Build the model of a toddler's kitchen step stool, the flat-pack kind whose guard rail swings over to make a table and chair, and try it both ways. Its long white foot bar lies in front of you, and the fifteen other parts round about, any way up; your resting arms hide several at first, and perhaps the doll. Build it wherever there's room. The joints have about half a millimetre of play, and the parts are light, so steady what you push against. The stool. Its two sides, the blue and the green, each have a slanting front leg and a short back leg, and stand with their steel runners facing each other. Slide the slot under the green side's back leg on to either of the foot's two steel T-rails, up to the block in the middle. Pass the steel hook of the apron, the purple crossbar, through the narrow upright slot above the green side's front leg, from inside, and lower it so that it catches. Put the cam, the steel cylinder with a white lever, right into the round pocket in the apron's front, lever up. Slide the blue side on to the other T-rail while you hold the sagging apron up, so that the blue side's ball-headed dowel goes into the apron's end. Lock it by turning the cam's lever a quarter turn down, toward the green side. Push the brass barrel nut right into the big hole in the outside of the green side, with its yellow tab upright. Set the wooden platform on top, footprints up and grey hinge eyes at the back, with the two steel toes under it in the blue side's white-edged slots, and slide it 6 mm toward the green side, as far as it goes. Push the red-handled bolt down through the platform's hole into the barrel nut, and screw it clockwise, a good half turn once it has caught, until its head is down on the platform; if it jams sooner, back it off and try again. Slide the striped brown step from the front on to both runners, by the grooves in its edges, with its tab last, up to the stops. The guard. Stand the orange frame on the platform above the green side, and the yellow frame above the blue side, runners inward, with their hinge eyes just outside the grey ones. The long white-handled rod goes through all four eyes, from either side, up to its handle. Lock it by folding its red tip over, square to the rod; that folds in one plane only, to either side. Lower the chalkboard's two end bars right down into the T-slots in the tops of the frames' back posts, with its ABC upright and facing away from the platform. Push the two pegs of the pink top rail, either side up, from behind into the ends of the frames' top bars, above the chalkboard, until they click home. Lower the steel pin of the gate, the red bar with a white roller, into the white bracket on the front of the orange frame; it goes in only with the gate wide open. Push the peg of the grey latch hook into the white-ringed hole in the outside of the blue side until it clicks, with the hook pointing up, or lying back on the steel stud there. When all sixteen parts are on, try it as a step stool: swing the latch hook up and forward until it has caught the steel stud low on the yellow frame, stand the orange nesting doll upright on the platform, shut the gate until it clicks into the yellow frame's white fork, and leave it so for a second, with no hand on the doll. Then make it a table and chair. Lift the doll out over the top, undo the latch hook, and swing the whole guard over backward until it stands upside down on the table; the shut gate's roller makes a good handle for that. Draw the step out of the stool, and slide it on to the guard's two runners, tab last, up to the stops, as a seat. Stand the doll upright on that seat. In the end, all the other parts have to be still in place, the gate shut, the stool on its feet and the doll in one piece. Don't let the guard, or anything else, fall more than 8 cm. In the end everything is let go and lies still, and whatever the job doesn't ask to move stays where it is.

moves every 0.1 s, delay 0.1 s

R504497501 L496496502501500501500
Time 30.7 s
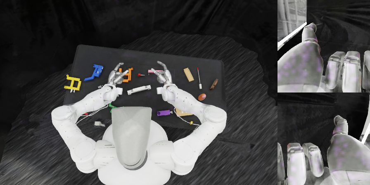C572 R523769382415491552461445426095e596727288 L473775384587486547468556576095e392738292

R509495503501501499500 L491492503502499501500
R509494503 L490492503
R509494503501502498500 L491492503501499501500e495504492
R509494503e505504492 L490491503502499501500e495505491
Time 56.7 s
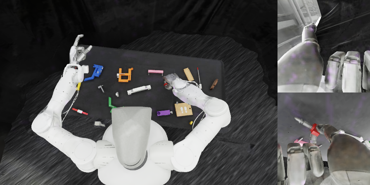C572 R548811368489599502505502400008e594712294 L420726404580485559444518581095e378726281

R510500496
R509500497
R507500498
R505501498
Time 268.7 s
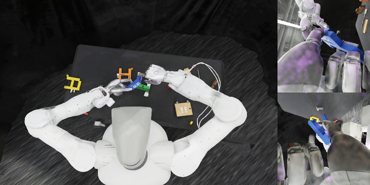C572 R504744355452584525569554452038e591677289 L484753344599506488506559580051e377710282

R496499498500501501500 L503500498
R498500499 L502499499
hold
hold
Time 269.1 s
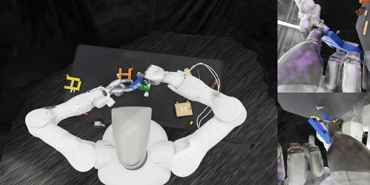C572 R502744354451583526568555451038e591677290 L485753343599505487508559580051e377711283

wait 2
R497502500500499501500
R494505499
R493505497
R493504496
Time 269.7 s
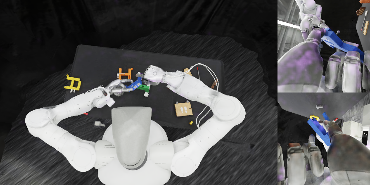C572 R501746354450583525568555452038e590678291 L485753343599505487508559580051e377711283

R493504496
R494504497
R495504497
R496503497
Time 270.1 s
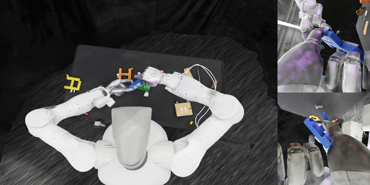C572 R498747353450583525568555452038e589678292 L485753343599505487508559580051e377711283

R496503498
R498501499
R498501499500499501495
R497502498500500501495
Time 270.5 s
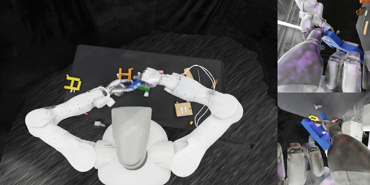C572 R497748352450583525568556452036e588678293 L485753343599505487508559580051e377711283

R497502498
R497502498
R497502498
R497502498
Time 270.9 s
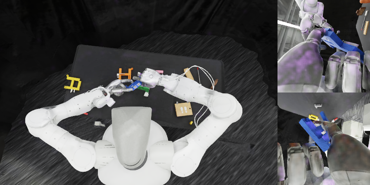C572 R496749351449582525567556452032e587678293 L485753343599505487508559580051e377711283

R497502499
R498501499
R498501498500499500493
R497501498500499500493
